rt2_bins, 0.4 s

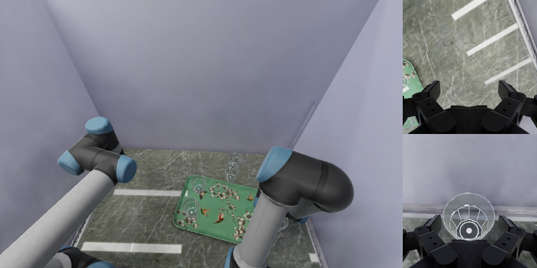R 430 -531 48, 2 -74 -67, -100 -3 0, 85. L 379 335 276, 0 0 -100, 48 88 0, 85. Camera -56 -27 980, 71 2 -71, 5 -100 1

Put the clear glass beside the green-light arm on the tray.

0 127 128 128 128 128 128 120 128 128 128 128 128 128 0
